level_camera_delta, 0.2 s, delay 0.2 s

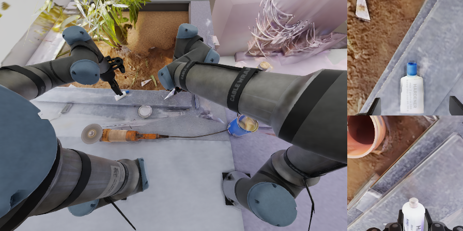R -9 564 385, -19 97 -18, 69 0 -72, 28. L -334 551 392, 0 100 0, 51 0 -86, 87. Camera 648, -2 93 37, 100 2 0

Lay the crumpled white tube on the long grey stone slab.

R499514500500500500473 L500500500500500500499
